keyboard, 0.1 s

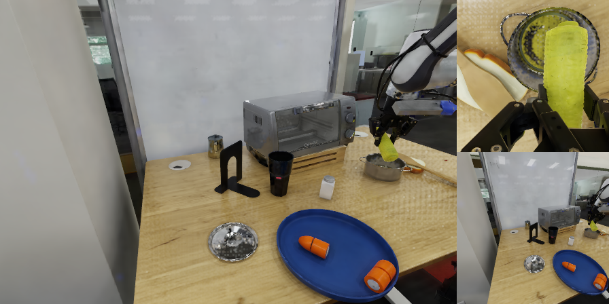R 526 308 712, 1 99 15, -99 -1 11, 42. Camera 422, -2 41 91, 100 4 0

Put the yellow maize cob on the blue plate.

> a10 s11 k1 e1 x39
